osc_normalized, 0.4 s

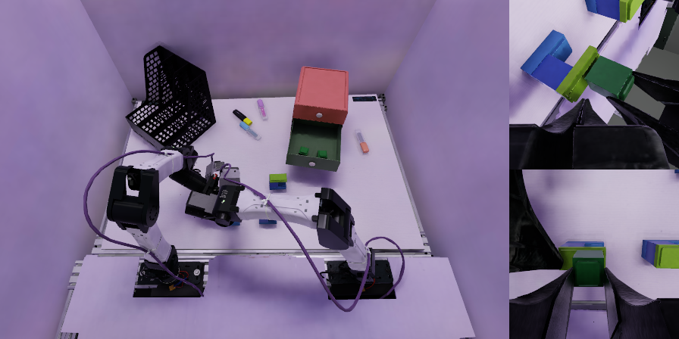R 174 103 116, 63 2 -78, 1 -100 -1, 31. L 186 142 89, -27 -77 -57, -18 -54 82, 0. Camera -185 8 952, 52 2 -86, 0 -100 -2

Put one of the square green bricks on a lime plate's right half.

[-0.001, -0.001, -0.012, -0.006, 0.001, 0.004, 0.58, -0.001, 0.002, -0.012, 0.000, 0.000, 0.000, 1.00]
